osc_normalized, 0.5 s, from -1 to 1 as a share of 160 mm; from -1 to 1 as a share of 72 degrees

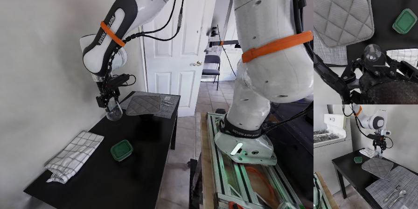R 621 4 145, 0 0 -100, 2 100 0, 77. Camera 213 416 481, 28 -80 -54, -95 -30 -4

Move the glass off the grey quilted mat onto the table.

[-0.133, 0.351, 0.018, 0.000, 0.000, 0.000, 0.18]
